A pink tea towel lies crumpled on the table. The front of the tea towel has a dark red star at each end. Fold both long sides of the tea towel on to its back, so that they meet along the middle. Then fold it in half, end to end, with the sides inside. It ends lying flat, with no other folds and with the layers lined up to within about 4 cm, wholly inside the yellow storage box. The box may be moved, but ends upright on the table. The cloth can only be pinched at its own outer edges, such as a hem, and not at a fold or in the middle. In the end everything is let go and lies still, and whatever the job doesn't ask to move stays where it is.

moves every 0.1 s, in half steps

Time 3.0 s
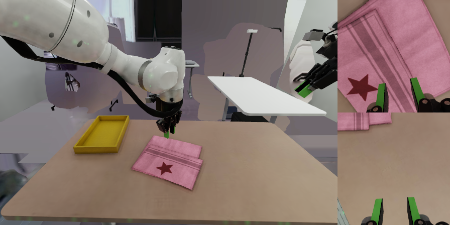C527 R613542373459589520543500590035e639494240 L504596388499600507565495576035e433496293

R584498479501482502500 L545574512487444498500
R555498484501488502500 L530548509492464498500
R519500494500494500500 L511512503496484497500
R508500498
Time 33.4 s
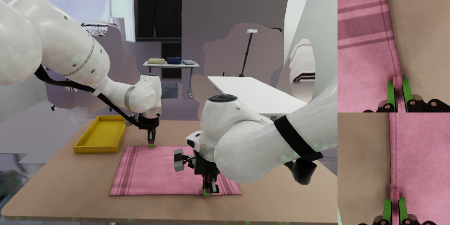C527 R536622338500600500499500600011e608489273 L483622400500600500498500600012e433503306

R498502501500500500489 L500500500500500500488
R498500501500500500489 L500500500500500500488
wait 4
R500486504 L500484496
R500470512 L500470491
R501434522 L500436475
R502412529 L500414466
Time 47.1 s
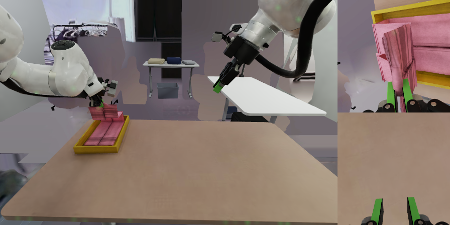C527 R546544386455588512525500597035e619488267 L416580429497583555504555417012e418491284

L507588403504500500490
L504590411
L504590420
L507586428
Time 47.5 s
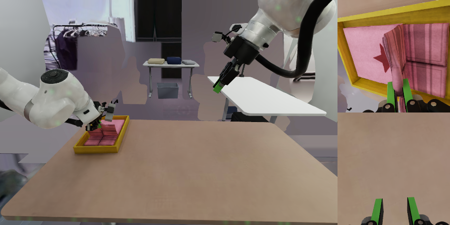C527 R546544386455588512525500597035e619488267 L418601408497583556504556418012e410489279

L502552458
L501532456
L505524443
L502518440
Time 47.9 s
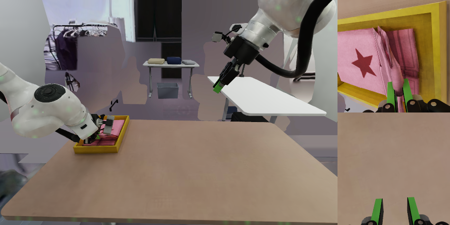C527 R546544386455588512525500597035e619488267 L418608398497582557504557418012e409489278

L497508461
L501502486
L503504494
hold
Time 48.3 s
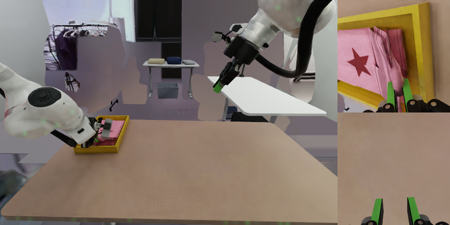C527 R546544386455588512525500597035e619488267 L418609394497582557504557418012e407489276

hold
hold
hold
L500500500500500500514
L500500500502500499512
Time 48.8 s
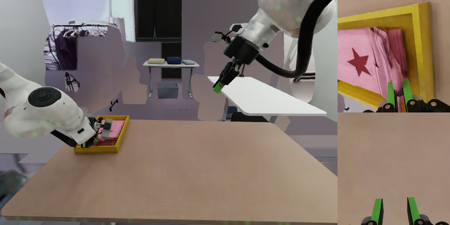C527 R546544386455588512525500597035e619488267 L418609394497582557504557418016e407489276

L500500500502500499512
hold
hold
hold
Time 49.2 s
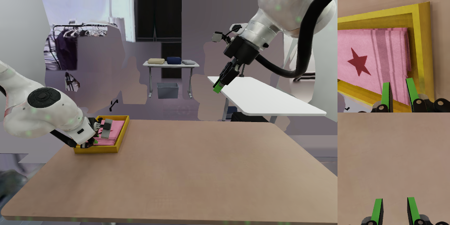C527 R546544386455588512525500597035e619488267 L418609394497582557504557418024e408489276

hold
hold
hold
hold
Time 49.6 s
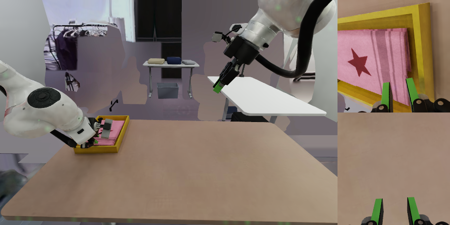C527 R546544386455588512525500597035e619488267 L418609394497582557504557418024e407489275

hold
L500484488
L501468477
L501426465496500500512
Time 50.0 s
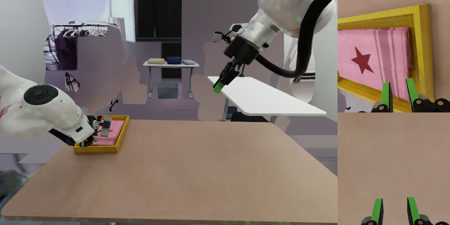C527 R546544386455588512525500597035e619488267 L419606393497582558504558419024e405489272

L501398461491500500512
L502384478484500500509
L501386497480500502500
L505416513484500500500
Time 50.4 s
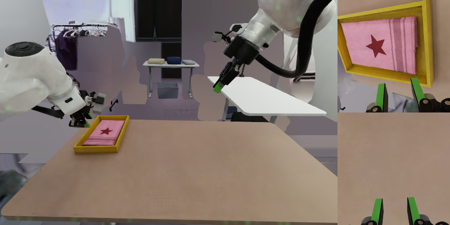C527 R546544386455588512525500597035e619488267 L418580390497586550505550414036e385494250

L508446507488502500500
L503484496495502498500
L502496495
L504502495
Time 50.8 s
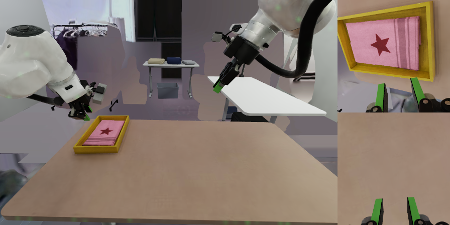C527 R546544386455588512525500597035e619488267 L418576391497588548505548412036e383494251

L504504495
L503502496
L503502496
L501502497
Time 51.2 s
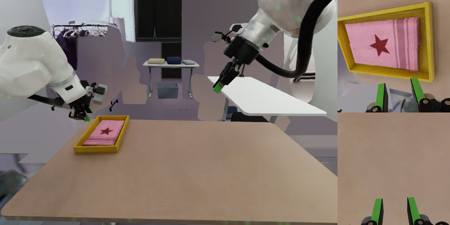C527 R546544386455588512525500597035e619488267 L419576391498588547505547412036e383494251

hold
hold
hold
hold
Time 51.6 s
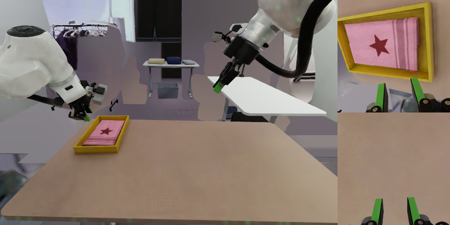C527 R546544386455588512525500597035e619488267 L419576390498588547505547412036e383494251

hold
hold
hold
hold
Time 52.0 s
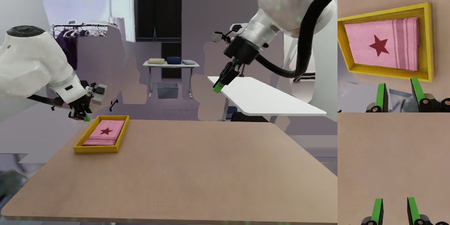C527 R546544386455588512525500597035e619488267 L419576390498588547505547412036e383495250

done
